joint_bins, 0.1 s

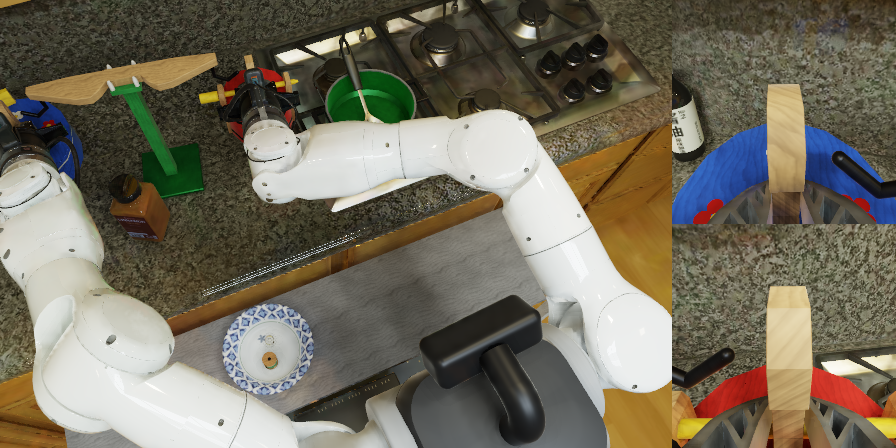R joints 19 -93 -25 -68 140 -8 -69, 691 42 232, 91 -17 -37, -19 -98 -1, 14. L joints -36 -56 78 -56 -149 3 -1, 774 468 238, 91 16 -38, 18 -98 1, 14. Camera 1 194 977, 42 -20 -89, -43 -90 0

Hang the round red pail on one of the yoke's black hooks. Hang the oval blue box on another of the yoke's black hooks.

127 125 128 133 128 129 128 0 127 128 128 125 130 127 126 0
